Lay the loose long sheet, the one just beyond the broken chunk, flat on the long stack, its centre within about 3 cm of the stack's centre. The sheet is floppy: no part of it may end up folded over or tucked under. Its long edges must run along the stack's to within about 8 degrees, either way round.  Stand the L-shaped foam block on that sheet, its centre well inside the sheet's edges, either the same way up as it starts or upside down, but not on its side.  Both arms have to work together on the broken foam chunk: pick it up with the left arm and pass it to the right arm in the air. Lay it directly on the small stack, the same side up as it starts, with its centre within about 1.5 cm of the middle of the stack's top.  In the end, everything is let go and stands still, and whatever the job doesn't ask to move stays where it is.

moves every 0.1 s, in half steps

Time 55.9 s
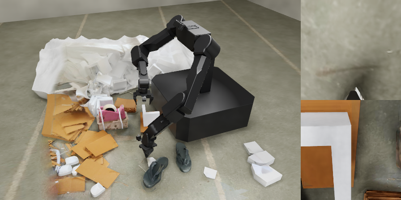C534 R488776644496600496400495493093e475706720 L495818556487599489572517567000e544706556

L505504497
L504492498498504499500
L503482497497510497500
L501464498497526497500
L494450498494538498500
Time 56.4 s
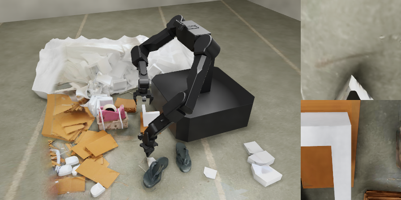C534 R488776644496600496400495493093e475706720 L496814555489599487580517558000e544703554

L492450501494540498540
L498460506497542497540
L506476508497542495540
L513484500495540496540
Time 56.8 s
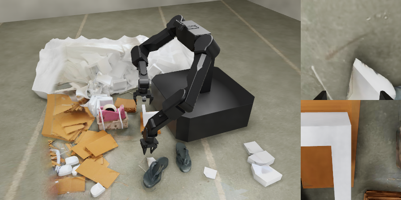C534 R488776644496600496400495493093e475706720 L497808555488598487594516532051e543696551

L510486498495540496540
L511484496494540495532
L508482496494540495515
L508482499495540496505
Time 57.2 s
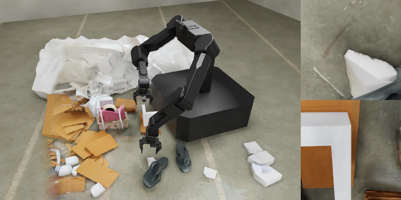C534 R488776644496600496400495493093e475706720 L499806553487598486599513502089e542692550

L510484498495540496500e502482491
L514486499495540493500
L513488500497538495500
L506486499495540496500
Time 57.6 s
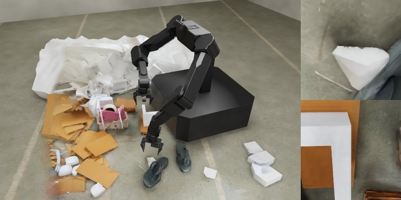C534 R488776644496600496400495493093e475706720 L502804552487598486596509473089e541689549

L504488501495540496500
L504492501494540495500
L502494504494540495500e507498495
L498496509495540496500e509504495
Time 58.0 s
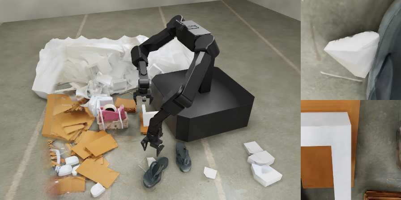C534 R488776644496600496400495493093e475706720 L501802550485597483583503445089e540687548

L500500518501534496500
L517508514496540492500
L511504509497526495500e507506498
L491494511500514500500e512508495
